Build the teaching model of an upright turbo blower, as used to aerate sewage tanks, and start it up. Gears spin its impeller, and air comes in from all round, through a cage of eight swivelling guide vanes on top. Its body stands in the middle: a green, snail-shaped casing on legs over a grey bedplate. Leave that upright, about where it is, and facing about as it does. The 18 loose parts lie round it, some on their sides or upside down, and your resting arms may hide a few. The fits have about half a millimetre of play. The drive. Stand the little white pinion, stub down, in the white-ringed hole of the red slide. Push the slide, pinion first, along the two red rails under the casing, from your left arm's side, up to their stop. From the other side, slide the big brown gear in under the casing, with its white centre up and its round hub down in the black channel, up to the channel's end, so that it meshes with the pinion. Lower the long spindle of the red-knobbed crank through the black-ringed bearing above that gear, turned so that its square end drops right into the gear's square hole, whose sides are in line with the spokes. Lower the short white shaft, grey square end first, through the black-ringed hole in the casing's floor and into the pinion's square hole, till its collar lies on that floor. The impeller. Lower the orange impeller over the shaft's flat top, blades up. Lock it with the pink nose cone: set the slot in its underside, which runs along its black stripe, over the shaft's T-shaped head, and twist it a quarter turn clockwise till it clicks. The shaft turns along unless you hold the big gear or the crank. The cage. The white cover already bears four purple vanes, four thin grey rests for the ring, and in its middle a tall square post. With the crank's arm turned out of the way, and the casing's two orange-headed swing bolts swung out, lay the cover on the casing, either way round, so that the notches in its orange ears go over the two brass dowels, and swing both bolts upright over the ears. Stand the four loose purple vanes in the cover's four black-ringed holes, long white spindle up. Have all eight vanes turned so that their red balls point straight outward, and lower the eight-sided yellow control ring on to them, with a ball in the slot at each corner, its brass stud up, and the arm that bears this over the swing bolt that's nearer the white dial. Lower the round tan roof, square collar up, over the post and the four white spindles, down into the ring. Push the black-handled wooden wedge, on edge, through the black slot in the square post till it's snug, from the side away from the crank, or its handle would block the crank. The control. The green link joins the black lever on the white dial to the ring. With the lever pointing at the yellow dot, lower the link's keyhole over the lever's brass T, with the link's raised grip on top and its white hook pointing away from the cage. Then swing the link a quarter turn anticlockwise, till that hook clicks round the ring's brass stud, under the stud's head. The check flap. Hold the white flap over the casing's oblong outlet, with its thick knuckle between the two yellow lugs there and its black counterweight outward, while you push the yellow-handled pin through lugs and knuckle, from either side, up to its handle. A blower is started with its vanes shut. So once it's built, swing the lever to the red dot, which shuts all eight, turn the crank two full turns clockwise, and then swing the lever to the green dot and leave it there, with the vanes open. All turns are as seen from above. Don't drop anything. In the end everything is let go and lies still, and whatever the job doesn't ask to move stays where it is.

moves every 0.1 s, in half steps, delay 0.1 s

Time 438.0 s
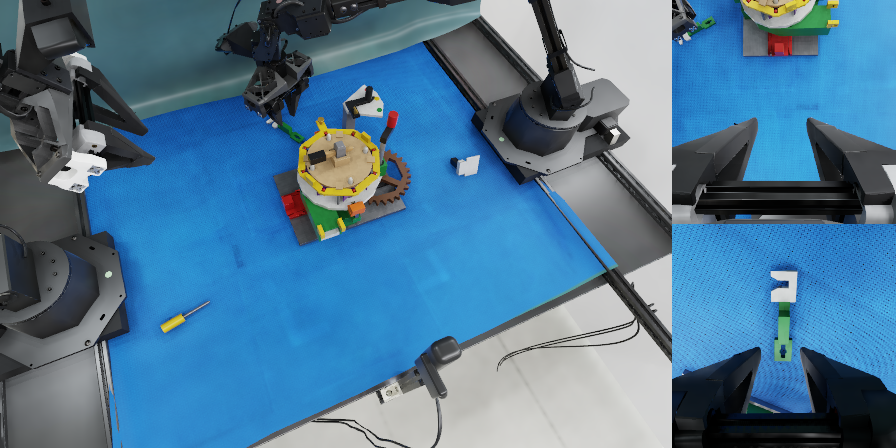C563 R479650390500600498561501579030 L450589318552582524536504407037

R497484503
R497482503
R497482503
R495482504
R495482504
R495486504
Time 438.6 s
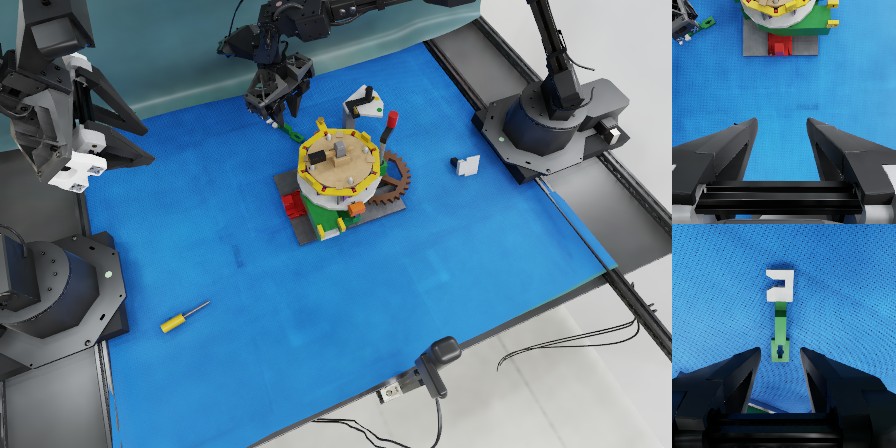C563 R480651390502600498561500579030 L450589318552582524536504407037

R496486501
R496486501
R496488501
R498490499
R498492501
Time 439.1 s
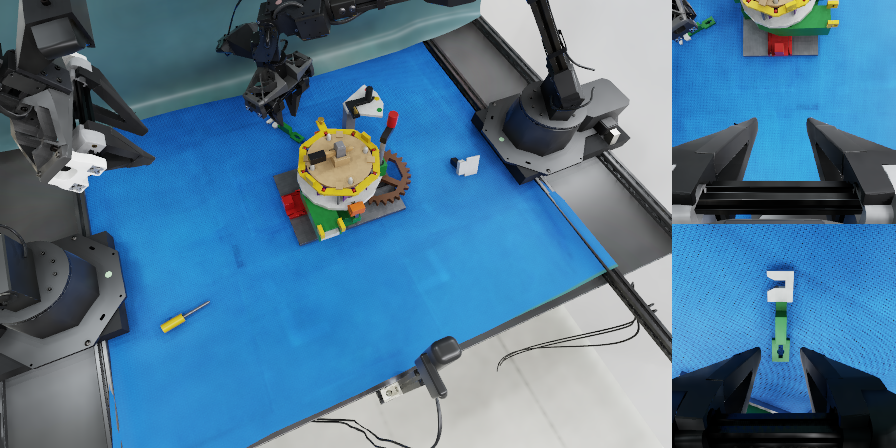C563 R480650391501600499561501579030 L450589318552582524536504407037

R500496500
hold
hold
hold
